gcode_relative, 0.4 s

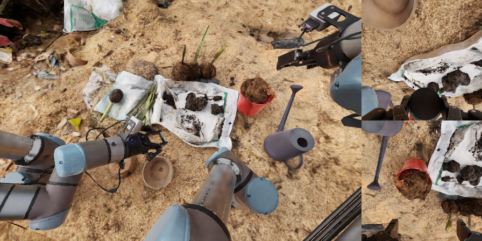R 378 -496 436, 48 0 -88, -2 100 -1, 88. L 198 -75 229, 38 -65 -66, 86 50 1, 48. Camera 46 -163 788, 38 2 -93, 2 -100 -1

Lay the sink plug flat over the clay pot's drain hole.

T2 G91 G1 X0.6 Y-0.1 Z0.0 A0.2 B0.1 C-0.2 S7.9
